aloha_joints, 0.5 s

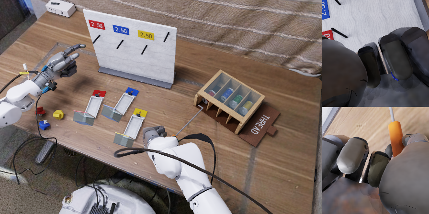R joints -42 -67 -31 -127 -100 48 13, 466 -226 52, 54 -43 -73, -31 -90 30, 18, tips -12 -153 232, -9 -175 232, 4 -138 136, 28 -137 128, 37 -151 114. L joints 46 30 22 -73 -40 -16 -4, 664 208 173, 40 -90 16, 84 29 -47, 95, tips -67 117 222, -70 226 219, -24 140 125, -1 144 121, 16 150 113. Camera 84 -330 901, 52 18 -84, 33 -94 0
[0.801, 0.528, 0.388, -1.281, -0.700, -0.276, -0.076, 1.00, -0.067, 0.117, 0.222, -0.070, 0.226, 0.219, -0.024, 0.140, 0.125, -0.001, 0.144, 0.121, 0.016, 0.150, 0.113, -0.735, -1.177, -0.542, -2.224, -1.738, 0.840, 0.231, 0.20, -0.012, -0.153, 0.232, -0.009, -0.175, 0.232, 0.004, -0.138, 0.136, 0.028, -0.137, 0.128, 0.037, -0.151, 0.114]

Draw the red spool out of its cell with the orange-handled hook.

[0.801, 0.528, 0.388, -1.281, -0.700, -0.276, -0.076, 1.00, -0.067, 0.117, 0.222, -0.070, 0.226, 0.219, -0.024, 0.140, 0.125, -0.001, 0.144, 0.121, 0.016, 0.150, 0.113, -0.858, -1.233, -0.443, -2.255, -1.770, 0.725, 0.176, 0.00, -0.012, -0.153, 0.232, -0.009, -0.175, 0.232, 0.004, -0.138, 0.136, 0.028, -0.137, 0.128, 0.037, -0.151, 0.114]
